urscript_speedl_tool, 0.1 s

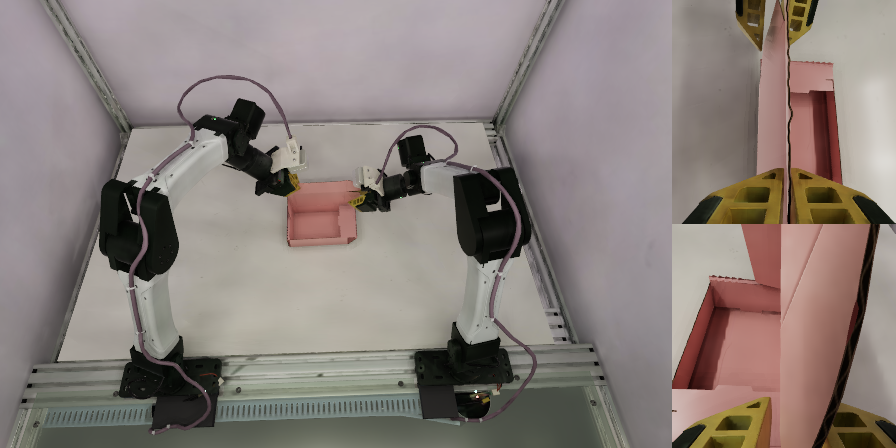R 45 801 575, -88 47 6, -6 -22 97, 16. L -88 731 554, 67 74 2, 4 -1 -100, 1. Camera 900, 1 85 53, 100 -1 0

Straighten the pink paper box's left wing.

speedl(in_tool([0.000, 0.000, 0.000, 0.01, 0.02, 0.01]), a=5) # right
rq_move(194) # right
speedl(in_tool([0.000, 0.000, 0.000, 0.00, 0.00, 0.00]), a=5) # left
rq_move(255) # left
